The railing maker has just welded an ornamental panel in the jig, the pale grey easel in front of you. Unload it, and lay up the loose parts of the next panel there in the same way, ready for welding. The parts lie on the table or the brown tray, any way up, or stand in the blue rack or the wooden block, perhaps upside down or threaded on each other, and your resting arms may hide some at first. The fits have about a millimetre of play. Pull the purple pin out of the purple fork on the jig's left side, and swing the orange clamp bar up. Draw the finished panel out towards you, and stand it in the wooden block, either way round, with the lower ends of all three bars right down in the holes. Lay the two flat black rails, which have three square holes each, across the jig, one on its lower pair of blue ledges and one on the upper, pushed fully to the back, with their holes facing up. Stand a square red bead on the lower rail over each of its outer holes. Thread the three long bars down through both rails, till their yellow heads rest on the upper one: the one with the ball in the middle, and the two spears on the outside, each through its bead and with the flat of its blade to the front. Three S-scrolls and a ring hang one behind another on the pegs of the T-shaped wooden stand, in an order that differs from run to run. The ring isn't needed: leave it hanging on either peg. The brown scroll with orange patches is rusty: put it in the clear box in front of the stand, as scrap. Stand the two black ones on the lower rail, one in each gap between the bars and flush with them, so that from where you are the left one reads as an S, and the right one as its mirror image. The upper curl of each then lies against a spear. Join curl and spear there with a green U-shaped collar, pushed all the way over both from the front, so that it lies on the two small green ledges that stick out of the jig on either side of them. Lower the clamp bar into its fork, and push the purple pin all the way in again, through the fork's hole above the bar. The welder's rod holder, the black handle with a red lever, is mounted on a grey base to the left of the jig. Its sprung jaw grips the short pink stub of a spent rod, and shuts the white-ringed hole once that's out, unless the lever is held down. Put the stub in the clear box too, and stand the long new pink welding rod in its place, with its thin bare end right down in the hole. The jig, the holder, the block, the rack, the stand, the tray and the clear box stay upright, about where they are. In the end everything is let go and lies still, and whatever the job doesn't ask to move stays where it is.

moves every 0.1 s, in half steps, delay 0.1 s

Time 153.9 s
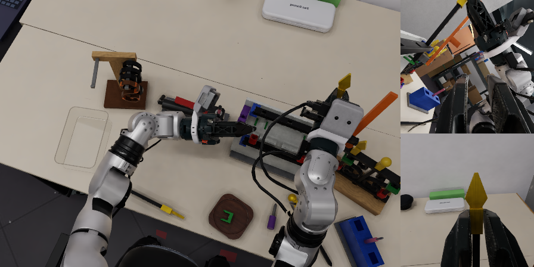C569 R564659331539508592592500461013e544683262 L527673317595472487469413461019e455683292

R493512498
R492516496
R493516498
R491516499
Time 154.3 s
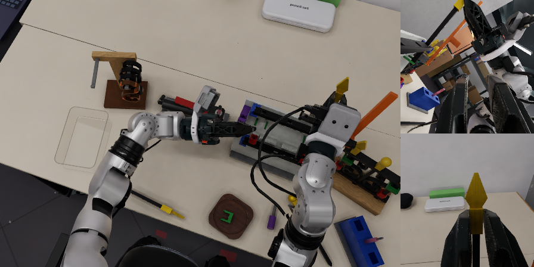C569 R564661330539508592592500461013e544686261 L527673317595472488469413461019e455683292

R491514499
R491514499
R491518499497498497490
R491520499
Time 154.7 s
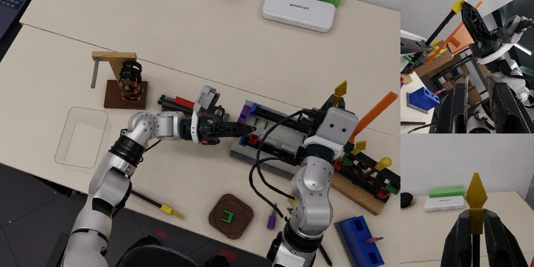C569 R564662329539507592592500461013e543688260 L527673317595472488469413461019e455684292

R491518499
R490516497
R492516496
R492512496
